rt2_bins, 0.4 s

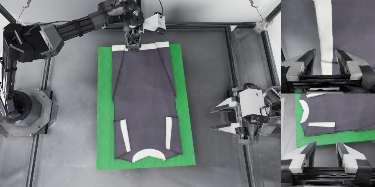R -67 -224 242, 1 68 -73, 100 -5 -4, 42. L 274 22 94, -1 2 -100, -100 -4 1, 41. Camera -156 -7 799, 29 0 -96, 0 -100 0

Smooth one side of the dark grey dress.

0 128 128 128 129 129 129 103 128 127 127 128 128 128 102
